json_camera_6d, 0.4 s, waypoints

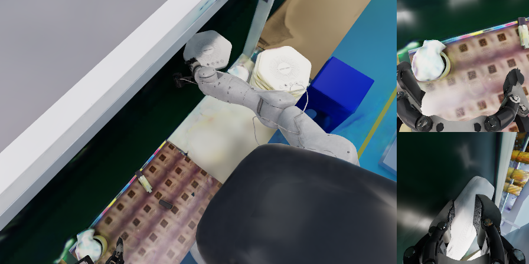R -40 -346 1116, -36 -52 77, -25 -74 -62, 27. L -319 394 726, -46 -45 77, 82 -56 16, 120. Camera 967, 0 -30 -95
{"right": {"position": [-0.040, -0.346, 1.116], "rotation": [-0.897, 0.421, -0.137, -0.253, -0.741, -0.621], "gripper": 0.027}, "left": {"position": [-0.319, 0.394, 0.726], "rotation": [-0.355, -0.699, -0.621, 0.815, -0.556, 0.161], "gripper": 0.120}}

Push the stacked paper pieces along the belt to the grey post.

{"right": {"position": [-0.022, -0.369, 1.121], "rotation": [-0.899, 0.419, -0.131, -0.254, -0.739, -0.624], "gripper": 0.028}, "left": {"position": [-0.319, 0.394, 0.726], "rotation": [-0.355, -0.699, -0.621, 0.815, -0.556, 0.161], "gripper": 0.120}}
